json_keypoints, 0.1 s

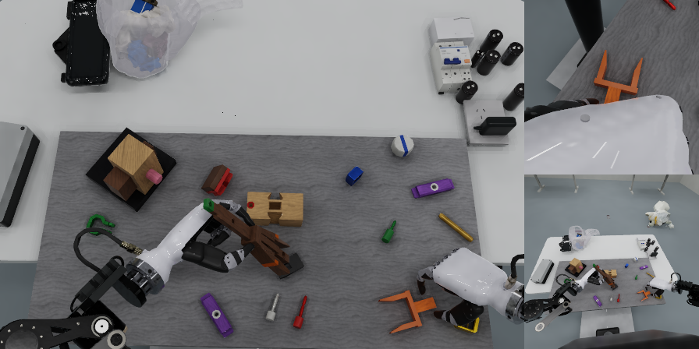R 280 -279 56, -33 55 -77, 86 52 0, 33, tips -56 111 186, -63 168 204, -63 120 151, -83 124 141, -103 129 132. L 351 26 207, 1 -100 -7, 99 2 -11, 26, tips 36 114 188, 39 177 198, 43 127 147, 64 131 139, 85 135 132. Camera 150 3 977, 36 1 -93, 2 -100 0
{"right": {"points": [319.9, -344.8, 148.0, 257.2, -292.5, 56.3, 302.2, -265.4, 56.0], "thumb": [-56.0, 111.0, 185.9], "index": [-62.7, 168.0, 203.8], "middle": [-63.1, 119.8, 150.6], "ring": [-83.2, 124.3, 140.7], "little": [-103.4, 129.4, 131.8]}, "left": {"points": [349.5, 145.7, 215.4, 373.7, 26.4, 204.8, 328.0, 25.5, 209.9], "thumb": [35.9, 113.6, 187.8], "index": [38.6, 176.8, 198.3], "middle": [43.0, 126.7, 146.7], "ring": [64.4, 131.4, 139.5], "little": [85.5, 135.1, 132.4]}}

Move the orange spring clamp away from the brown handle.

{"right": {"points": [318.7, -341.9, 140.6, 256.5, -289.2, 48.9, 300.7, -262.6, 48.7]}, "left": {"points": [349.5, 145.7, 215.4, 360.8, 26.1, 206.2, 340.9, 25.7, 208.4], "index": [38.7, 176.5, 198.3]}}
